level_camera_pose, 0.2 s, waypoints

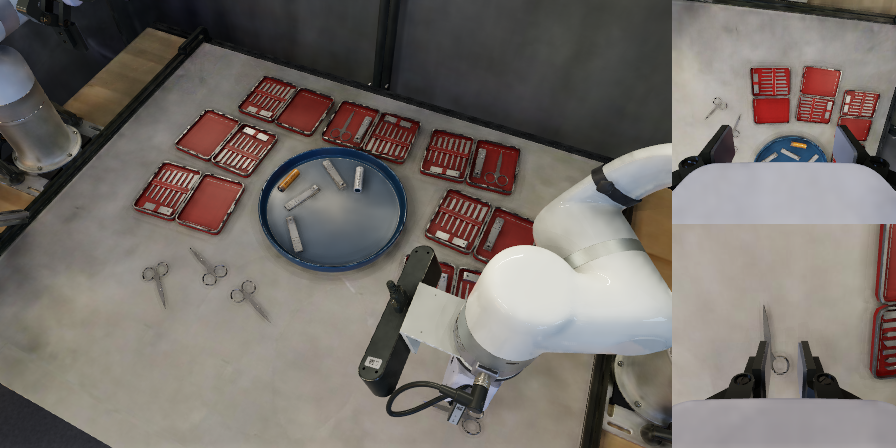R 150 643 176, -1 100 1, 40 0 92, 22. L -294 366 541, -5 99 11, 34 -8 94, 89. Camera 703, -1 83 55, 100 1 0
R537661294499600501540500592022 L426592385495599511534492594089

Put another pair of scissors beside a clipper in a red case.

R536662290500600501534499594022
